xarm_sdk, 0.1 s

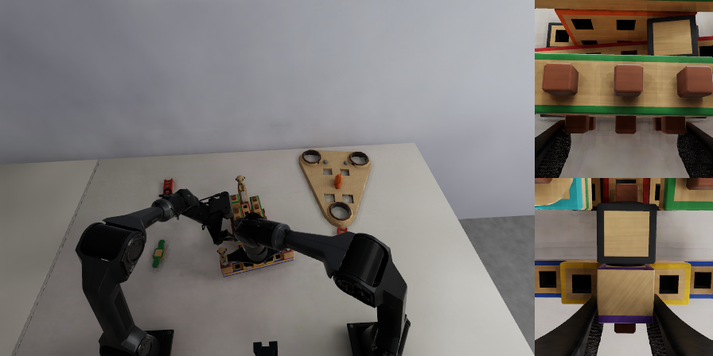R 219 4 91, 6 2 -100, 20 -98 0, 31. L 347 98 67, 9 -51 -86, -98 -19 1, 77. Camera -96 -35 887, 62 0 -79, -3 -100 -3
right.set_servo_cartesian([219.1, 3.9, 90.9, -179.9, -3.7, 11.5])
right.set_gripper_position(263)
left.set_servo_cartesian([347.0, 98.5, 67.4, 179.0, -31.1, -78.4])
left.set_gripper_position(658)

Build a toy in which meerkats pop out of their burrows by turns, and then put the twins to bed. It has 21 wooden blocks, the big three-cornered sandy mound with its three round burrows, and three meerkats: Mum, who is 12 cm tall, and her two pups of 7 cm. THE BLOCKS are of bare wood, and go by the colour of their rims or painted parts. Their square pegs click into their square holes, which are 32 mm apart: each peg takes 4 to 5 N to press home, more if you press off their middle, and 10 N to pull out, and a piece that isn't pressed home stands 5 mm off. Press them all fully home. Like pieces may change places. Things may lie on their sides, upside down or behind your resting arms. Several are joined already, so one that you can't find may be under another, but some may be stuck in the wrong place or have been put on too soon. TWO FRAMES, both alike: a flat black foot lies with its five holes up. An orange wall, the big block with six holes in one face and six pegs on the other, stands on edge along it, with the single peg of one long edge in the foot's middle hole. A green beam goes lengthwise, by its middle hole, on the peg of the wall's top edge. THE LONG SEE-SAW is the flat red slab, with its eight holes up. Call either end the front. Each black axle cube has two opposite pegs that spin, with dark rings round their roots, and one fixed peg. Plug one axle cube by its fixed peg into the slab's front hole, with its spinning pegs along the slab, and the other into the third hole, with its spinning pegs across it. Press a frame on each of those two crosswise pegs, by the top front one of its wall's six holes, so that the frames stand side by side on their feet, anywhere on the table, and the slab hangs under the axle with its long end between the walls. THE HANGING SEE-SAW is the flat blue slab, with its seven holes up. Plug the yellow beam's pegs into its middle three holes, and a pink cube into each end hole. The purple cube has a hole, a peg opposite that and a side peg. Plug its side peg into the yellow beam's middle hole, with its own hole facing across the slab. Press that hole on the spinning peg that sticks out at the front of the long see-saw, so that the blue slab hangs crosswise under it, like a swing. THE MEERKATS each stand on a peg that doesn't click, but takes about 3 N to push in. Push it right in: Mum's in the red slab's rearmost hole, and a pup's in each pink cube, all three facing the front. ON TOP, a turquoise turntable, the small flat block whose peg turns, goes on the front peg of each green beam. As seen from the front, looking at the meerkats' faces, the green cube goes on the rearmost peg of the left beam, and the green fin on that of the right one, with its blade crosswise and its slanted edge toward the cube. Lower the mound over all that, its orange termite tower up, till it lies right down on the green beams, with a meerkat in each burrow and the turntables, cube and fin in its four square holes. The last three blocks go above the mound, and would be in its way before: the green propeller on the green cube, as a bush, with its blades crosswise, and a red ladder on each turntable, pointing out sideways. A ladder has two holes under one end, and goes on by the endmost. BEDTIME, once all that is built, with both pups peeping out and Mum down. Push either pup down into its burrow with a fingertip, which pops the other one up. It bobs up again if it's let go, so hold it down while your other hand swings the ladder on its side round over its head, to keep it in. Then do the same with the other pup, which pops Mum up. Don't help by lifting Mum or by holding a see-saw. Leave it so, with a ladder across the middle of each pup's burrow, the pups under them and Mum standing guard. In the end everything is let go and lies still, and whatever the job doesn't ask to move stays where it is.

right.set_servo_cartesian([219.0, 4.0, 90.9, -179.9, -3.8, 11.5])
right.set_gripper_position(0)
left.set_servo_cartesian([347.0, 98.5, 67.4, 178.9, -31.1, -78.3])
left.set_gripper_position(304)
